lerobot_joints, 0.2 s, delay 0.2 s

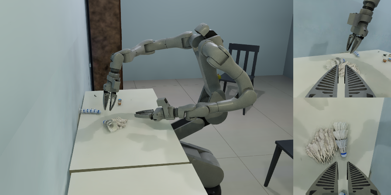R joints 8 -25 -86 -85 -1 -42 67, 614 6 97, 22 18 -96, 93 27 26, 28. L joints 119 9 -7 -132 -10 5 -23, 429 147 105, 89 -41 -19, -41 -91 6, 19. Camera 543 1784 816, -10 -93 -34, -99 10 0
{"right_j1.pos": 8.1, "right_j2.pos": -24.8, "right_j3.pos": -85.9, "right_j4.pos": -85.2, "right_j5.pos": -0.6, "right_j6.pos": -41.8, "right_j7.pos": 66.6, "right_grip.pos": 23, "left_j1.pos": 119.5, "left_j2.pos": 9.0, "left_j3.pos": -7.3, "left_j4.pos": -132.2, "left_j5.pos": -10.3, "left_j6.pos": 4.7, "left_j7.pos": -23.5, "left_grip.pos": 16}

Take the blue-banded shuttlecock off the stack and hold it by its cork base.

{"right_j1.pos": 13.6, "right_j2.pos": -13.6, "right_j3.pos": -94.0, "right_j4.pos": -67.8, "right_j5.pos": 3.0, "right_j6.pos": -30.3, "right_j7.pos": 68.5, "right_grip.pos": 24, "left_j1.pos": 119.5, "left_j2.pos": 9.0, "left_j3.pos": -7.3, "left_j4.pos": -132.2, "left_j5.pos": -10.3, "left_j6.pos": 4.7, "left_j7.pos": -23.5, "left_grip.pos": 17}
